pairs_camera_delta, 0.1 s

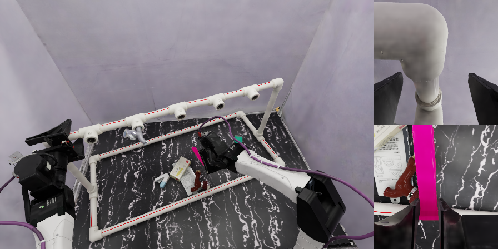R 96 184 812, -22 19 96, 91 -31 27, 23. L -370 25 603, -32 -69 65, -3 -67 -74, 84. Camera 844, -3 -67 -74

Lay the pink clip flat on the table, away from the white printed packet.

R: position x=+36 y=+21 z=-41 rotation rx=+0.4 ry=+7.8 rz=+6.5 grip=-23 | L: position x=+0 y=+0 z=+0 grip=+1
